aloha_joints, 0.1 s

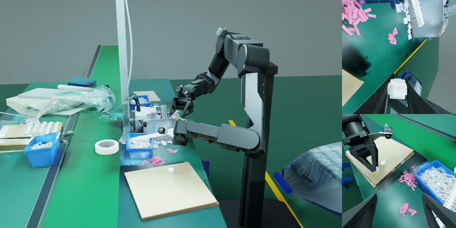R joints -11 40 52 -124 -35 -5 34, 298 -41 204, 49 73 -48, 81 -58 -5, 70. L joints 10 -37 -33 104 86 9 -70, 297 111 133, -11 -77 -63, -26 -59 76, 26. Camera 527 1781 877, -10 -93 -34, -99 11 0
[0.174, -0.644, -0.570, 1.820, 1.503, 0.150, -1.227, 0.26, -0.189, 0.695, 0.904, -2.162, -0.613, -0.090, 0.601, 0.70]

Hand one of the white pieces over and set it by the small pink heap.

[0.185, -0.614, -0.565, 1.772, 1.580, 0.122, -1.226, 0.15, -0.204, 0.655, 0.960, -2.074, -0.565, 0.007, 0.514, 0.57]
